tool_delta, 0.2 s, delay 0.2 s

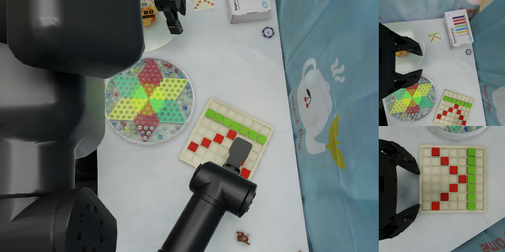R 93 1105 76, 5 99 11, 89 0 -46, 95. L -23 951 520, 20 98 -2, -13 0 -99, 49. Camera 1092, 0 98 22, 100 0 0

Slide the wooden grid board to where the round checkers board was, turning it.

R503498500500500500499 L500500500500500500501
